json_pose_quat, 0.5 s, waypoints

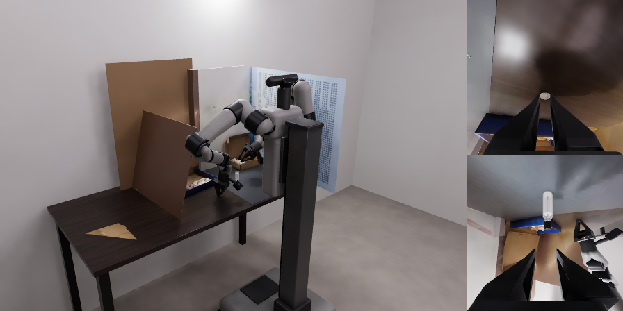R 366 -89 129, 27 79 -56, -95 32 0, 34. L 275 143 14, 20 10 -97, -43 90 1, 17. Camera -1056 1175 845, 72 -61 -34, -65 -76 0
{"right": {"position": [0.366, -0.089, 0.129], "rotation": [0.383, -0.516, 0.716, 0.273], "gripper": 0.034}, "left": {"position": [0.275, 0.143, 0.014], "rotation": [0.109, -0.220, 0.969, 0.028], "gripper": 0.017}}

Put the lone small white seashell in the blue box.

{"right": {"gripper": 0.036}, "left": {"position": [0.276, 0.143, 0.068], "gripper": 0.012}}
